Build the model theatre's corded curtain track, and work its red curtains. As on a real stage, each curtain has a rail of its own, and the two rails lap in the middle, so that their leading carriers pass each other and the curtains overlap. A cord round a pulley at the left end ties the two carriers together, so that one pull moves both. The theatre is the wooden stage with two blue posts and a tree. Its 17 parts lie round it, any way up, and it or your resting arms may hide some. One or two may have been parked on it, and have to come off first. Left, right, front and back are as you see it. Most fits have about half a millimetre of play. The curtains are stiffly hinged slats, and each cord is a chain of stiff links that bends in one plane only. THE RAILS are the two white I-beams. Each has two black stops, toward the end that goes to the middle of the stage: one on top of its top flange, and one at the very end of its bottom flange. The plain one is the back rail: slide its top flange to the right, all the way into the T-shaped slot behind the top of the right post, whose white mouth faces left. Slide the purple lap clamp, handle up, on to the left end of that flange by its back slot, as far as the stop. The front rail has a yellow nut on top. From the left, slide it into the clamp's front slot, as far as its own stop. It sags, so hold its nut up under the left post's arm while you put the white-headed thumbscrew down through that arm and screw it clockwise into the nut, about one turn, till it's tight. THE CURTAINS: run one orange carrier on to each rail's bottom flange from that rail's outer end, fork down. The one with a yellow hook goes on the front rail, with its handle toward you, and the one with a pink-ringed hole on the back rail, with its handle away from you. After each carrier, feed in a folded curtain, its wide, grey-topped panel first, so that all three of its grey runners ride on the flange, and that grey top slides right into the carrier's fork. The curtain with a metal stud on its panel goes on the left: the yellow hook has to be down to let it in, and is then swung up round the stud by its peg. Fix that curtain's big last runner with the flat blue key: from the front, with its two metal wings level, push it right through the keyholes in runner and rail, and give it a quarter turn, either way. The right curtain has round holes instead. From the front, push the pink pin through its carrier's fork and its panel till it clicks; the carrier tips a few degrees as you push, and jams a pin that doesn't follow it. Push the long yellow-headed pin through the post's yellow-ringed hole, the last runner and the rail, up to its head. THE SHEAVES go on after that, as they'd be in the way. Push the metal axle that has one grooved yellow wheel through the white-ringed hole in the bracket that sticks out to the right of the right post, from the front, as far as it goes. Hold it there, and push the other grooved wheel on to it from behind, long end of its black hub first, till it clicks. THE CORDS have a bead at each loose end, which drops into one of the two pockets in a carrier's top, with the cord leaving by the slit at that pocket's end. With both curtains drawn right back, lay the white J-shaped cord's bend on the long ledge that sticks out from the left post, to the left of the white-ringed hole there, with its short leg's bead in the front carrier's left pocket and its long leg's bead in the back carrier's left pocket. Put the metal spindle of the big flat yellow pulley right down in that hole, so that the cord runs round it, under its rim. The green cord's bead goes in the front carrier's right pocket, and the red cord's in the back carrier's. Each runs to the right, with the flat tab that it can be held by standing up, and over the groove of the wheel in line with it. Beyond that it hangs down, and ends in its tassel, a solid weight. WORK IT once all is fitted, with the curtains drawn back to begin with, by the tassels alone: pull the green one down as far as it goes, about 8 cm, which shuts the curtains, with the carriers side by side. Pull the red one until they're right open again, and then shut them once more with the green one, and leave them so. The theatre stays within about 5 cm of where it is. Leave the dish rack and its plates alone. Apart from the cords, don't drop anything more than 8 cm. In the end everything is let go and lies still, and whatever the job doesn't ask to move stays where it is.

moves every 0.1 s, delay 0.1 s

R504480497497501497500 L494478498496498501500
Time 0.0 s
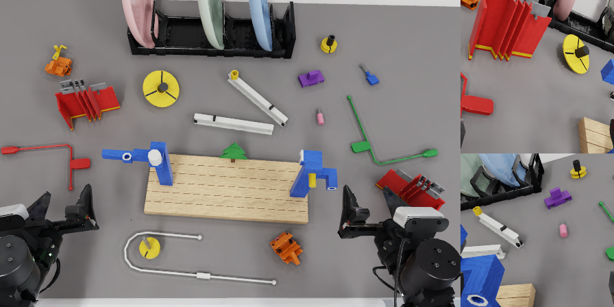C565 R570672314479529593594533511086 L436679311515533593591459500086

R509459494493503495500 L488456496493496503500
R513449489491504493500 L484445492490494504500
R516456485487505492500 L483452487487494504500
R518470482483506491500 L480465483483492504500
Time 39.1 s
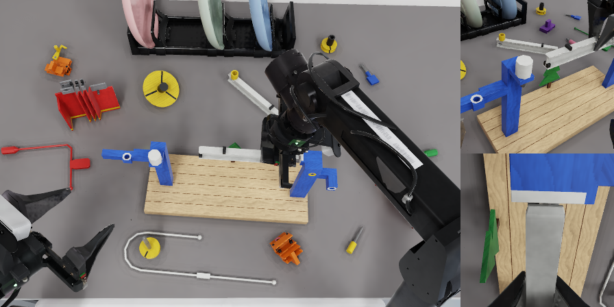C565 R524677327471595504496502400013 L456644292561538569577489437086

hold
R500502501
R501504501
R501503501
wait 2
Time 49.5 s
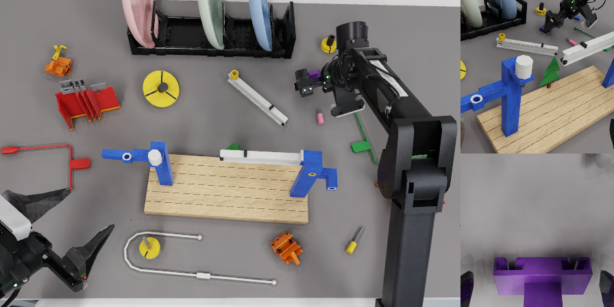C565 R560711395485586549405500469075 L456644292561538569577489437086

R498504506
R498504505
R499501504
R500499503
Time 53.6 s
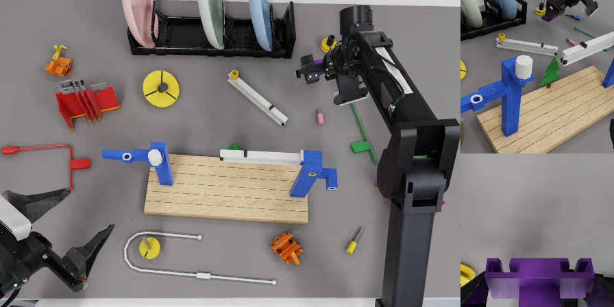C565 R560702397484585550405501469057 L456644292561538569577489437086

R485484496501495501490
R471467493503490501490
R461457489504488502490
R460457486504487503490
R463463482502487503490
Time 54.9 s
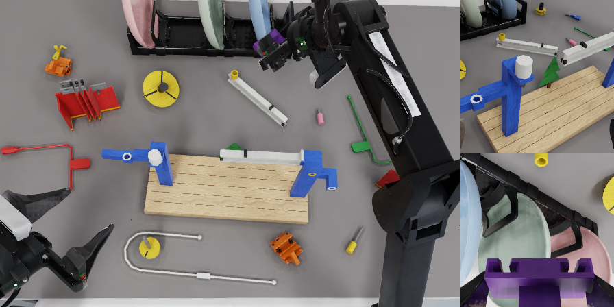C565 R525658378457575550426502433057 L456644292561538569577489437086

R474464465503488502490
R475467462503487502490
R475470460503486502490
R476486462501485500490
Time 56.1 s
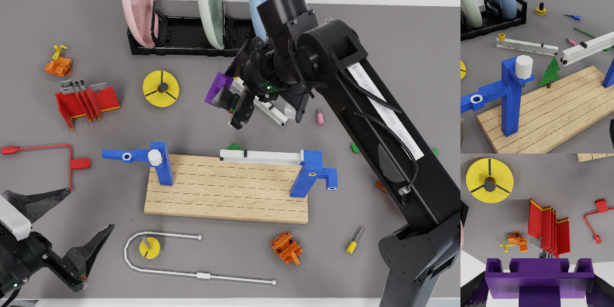C565 R503651345442577527464505407057 L456644292561538569577489437086

R490528476498490495490
R491528475498489495490
R492526478498490495490
R494524480498491495490
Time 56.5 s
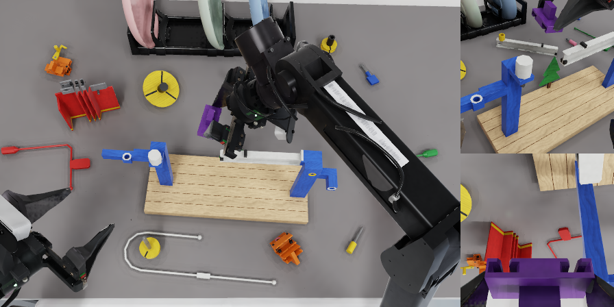C565 R499662336445582516477504403057 L456644292561538569577489437086

R496520483499493496490
R498515486499495497490
R501512489499496497490
R503511490499496498490
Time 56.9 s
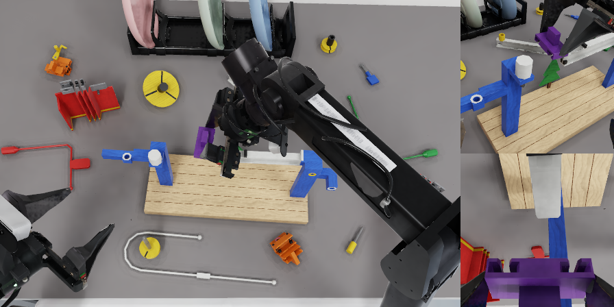C565 R497668330447584510486503401057 L456644292561538569577489437086

R504511491499497498490
R502507494
R502506495499498499490
R503506494
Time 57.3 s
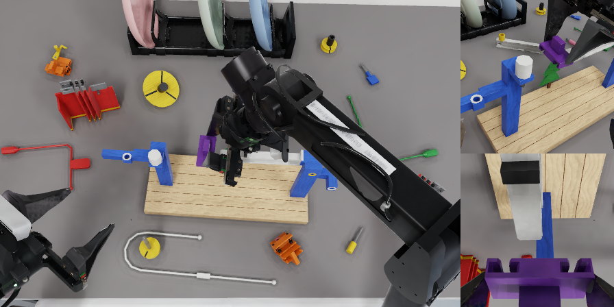C565 R498670327448585508489503401057 L456644292561538569577489437086

R504508493499498498490
R503507493499498498490
R503507494
R502505496
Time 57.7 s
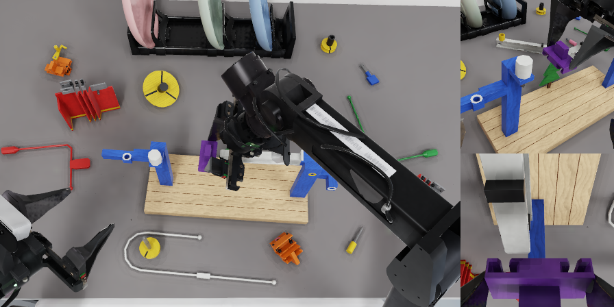C565 R499672325449586506491502400057 L456644292561538569577489437086

R502503498
R501502498
R501502498
R501503498
R501503498
R501502498
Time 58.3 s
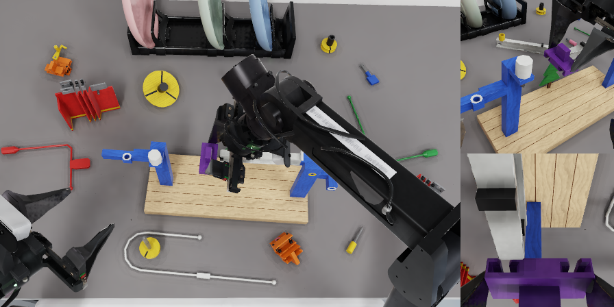C565 R499673325449586506492502400057 L456644292561538569577489437086

hold
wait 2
R501500498501498500490
R501500495502496500490
R500500496502497501490
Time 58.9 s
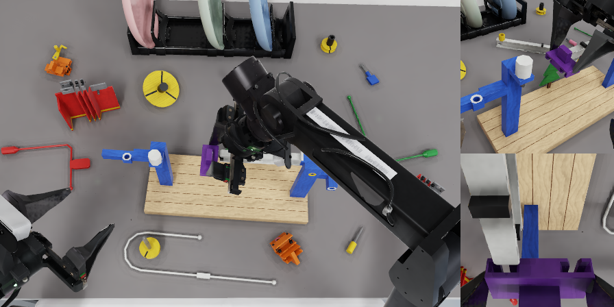C565 R500673324450586505493502400057 L456644292561538569577489437086

hold
hold
hold
hold
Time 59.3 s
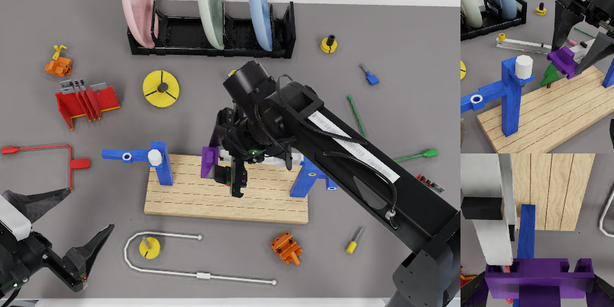C565 R500673323449586506495504400057 L456644292561538569577489437086

hold
R501499501499500500490
R501499501497501501490
R503499500497501501490
R504500500
R505500500
R505500499
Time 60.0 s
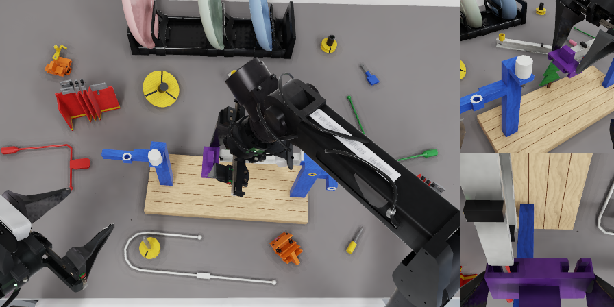C565 R501673323448585504495502400057 L456644292561538569577489437086

R507500499
R509500499
R512500498
R514501498
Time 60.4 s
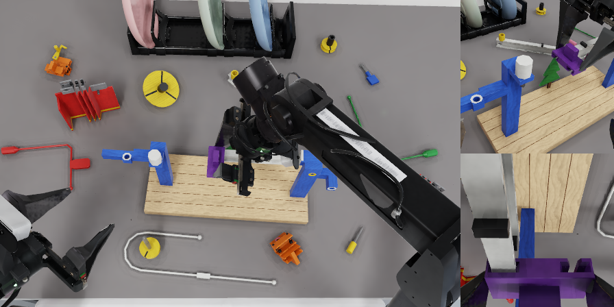C565 R503673323448585504494502400057 L456644292561538569577489437086

R510501498
R508500498
R509500498
R509500498
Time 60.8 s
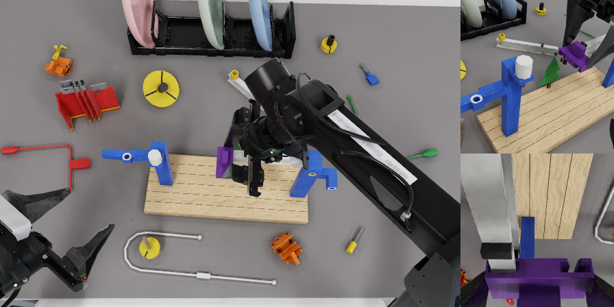C565 R507673323448585505494502400057 L456644292561538569577489437086

R506500499
R505500498
R507500498
R506500499
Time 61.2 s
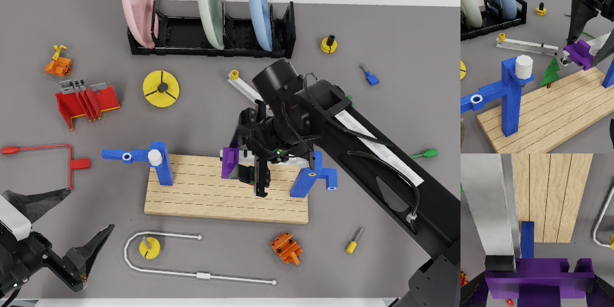C565 R510673323448585504494502400057 L456644292561538569577489437086

R505500498
R505500498
R504500498
R502500499
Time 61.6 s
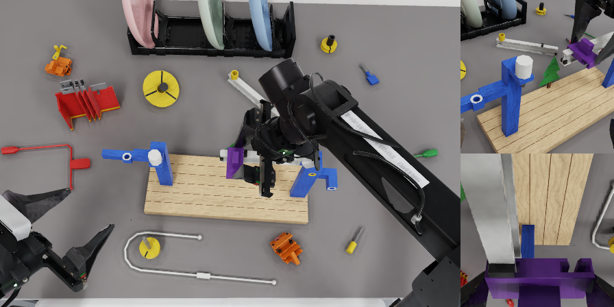C565 R511673323448585504495502400057 L456644292561538569577489437086

R502500499
R502500499
R502500499
R502500499
R501500499499500499514
R501500500499500499508
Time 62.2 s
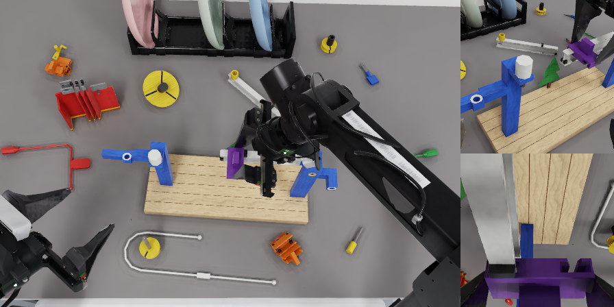C565 R511673323447585504495502400057 L456644292561538569577489437086

R501500500499500499505
hold
hold
hold
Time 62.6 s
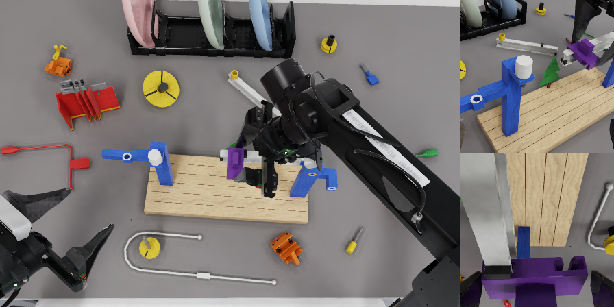C565 R512673322448586503495500400064 L456644292561538569577489437086

hold
R503494500 L501500502494498496500
R506488500501500501500 L503500504487496492500
R508484501 L503500505482495489495
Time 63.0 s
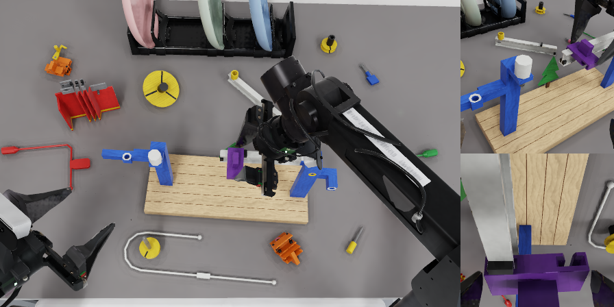C565 R512672323448586503495501400064 L456644292562539568577485438086

R508483503501501500500 L503500506482494488495
R506483504501502500493 L504501505482494488494
R506485505500502500493 L504500504482494489500
R507484512500505499486 L504500505481494489500
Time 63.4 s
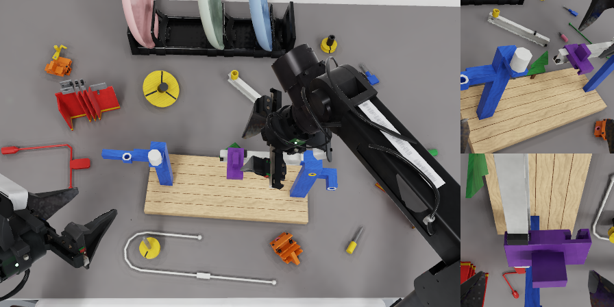C565 R515665324448585506493503400060 L457644295563545563578461451079

R507483518500507499489 L505501505481493489500
R507489527500510498480 L504501505483493490495
R507495533499513497485 L503500505484493491495
R506500529498512496492 L502500504488495493500
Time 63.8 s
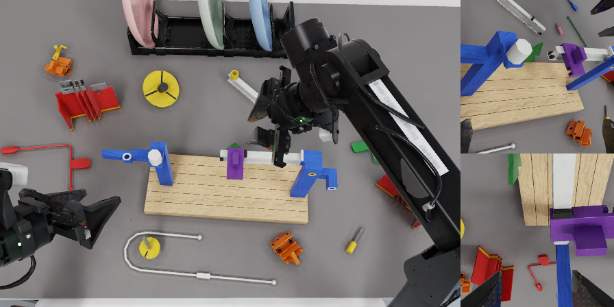C565 R517659333450585512484505401038 L459644297564551558575442468076

R506510526497512496500 L502501503489495493500
R506519526496512496500 L502501503488495493500
R507525529496513496500 L502500504488495494500
R507525530497512496500 L503500504488495494494
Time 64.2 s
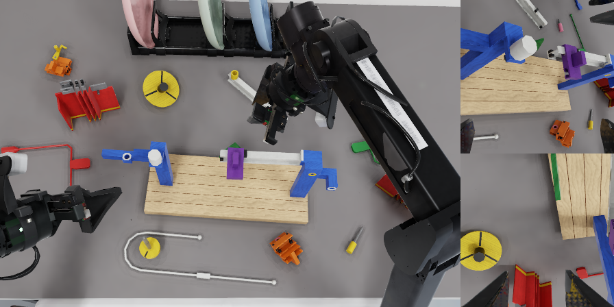C565 R518664344456589516470502404034 L459644299565554554571432482074

R508525530498512496500 L503500504488495494494
R508526529498512496500 L503501504487495493500
R509527528498512496500 L503501504487494493500
R510528527498512496500 L503501504487494494500
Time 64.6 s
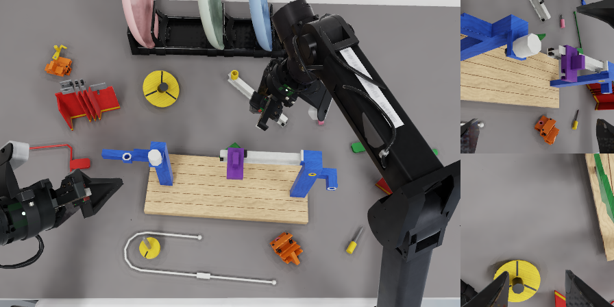C565 R521673354464591519457502410034 L460644301565557550567425498069

R511528526498513496500 L502500504488494494500
R512528525498513496500 L502501504488494494494
R512529524498512497500 L503501505488494494494
R513530524497512497500 L503501505487494495500
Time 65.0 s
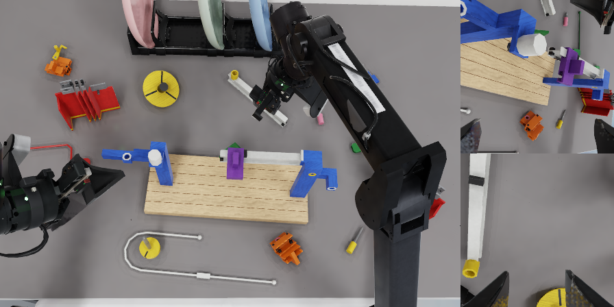C565 R525684364472594521445502417034 L461645303566559546560422514065

R514531523498512496500 L503501505487494495500
R514531521498512496500 L502502504488494495500
R514531520498512496500 L502502504488494495500
R509520513499508498500 L503502506485492494495
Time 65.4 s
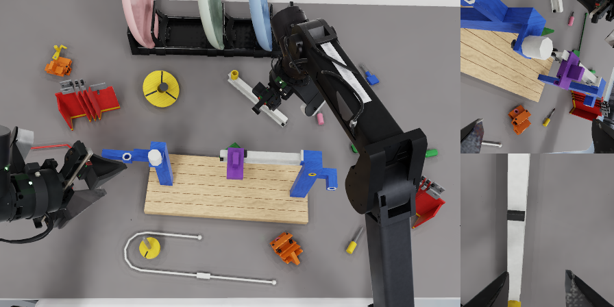C565 R529696372480595522434503425034 L462645306567562542554421531063

R504509504499504499500 L503502507483491493495
L503503507481490493494
L504503507481490493500
L504504507481490494495
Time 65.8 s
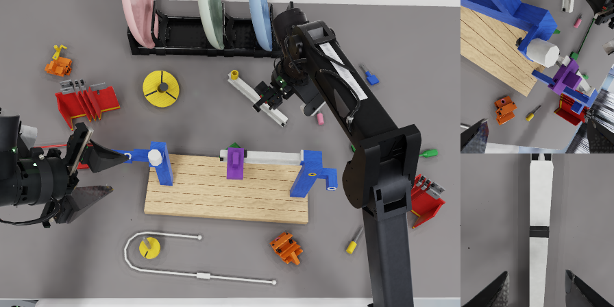C565 R531699375482596522430504429034 L463646309567564536543426552057

L503504507481490494500
L503504507481489494500
L503505507481489494500
L503505507481489495495
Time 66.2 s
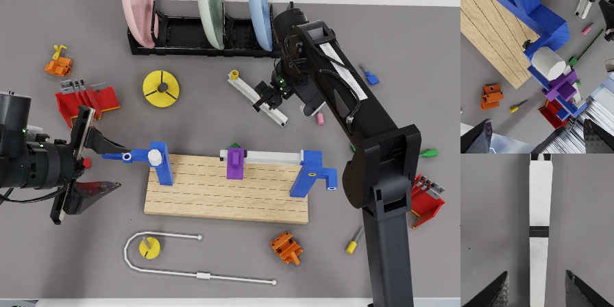C565 R531699375482596522430504429034 L464648313568567529529438573053

L503505507480489495495
L503505507480489495494
L503506507480489495500
L503506507480489496500
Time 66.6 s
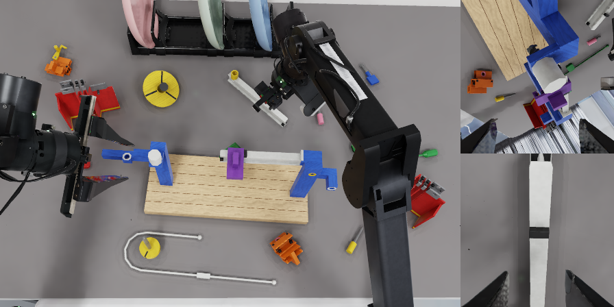C565 R531699375482596522430503429034 L465650316569569523515456588047

L503506507480488496500
L503506506481489497495
L502506505483491497495
L502506503486492498500
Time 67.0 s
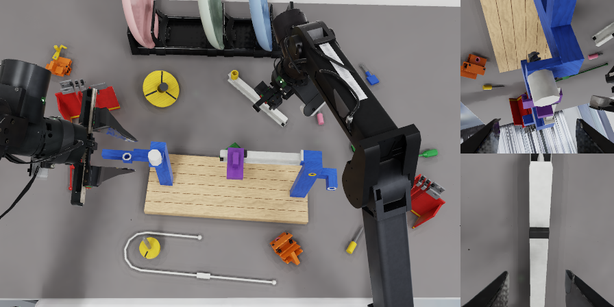C565 R531699375482596522430503429034 L466652320570570517501476597043

L501506503486492498500
L502505504486492498500
L502506504485493498500
L501504502490495499500
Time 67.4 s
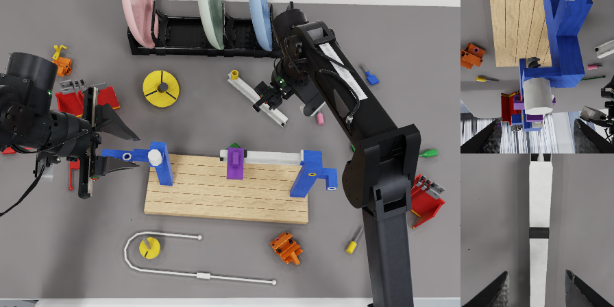C565 R531699375482596522430503429034 L467654322570570513492491599041

L500502499494498500500
L499501498497499500500
L499502498
L499502498
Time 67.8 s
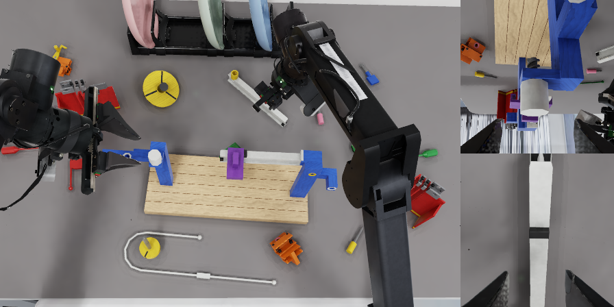C565 R531699375482596522430503429034 L467654322570570511489495599041

L499502498
L500502498
L500502499
hold
hold
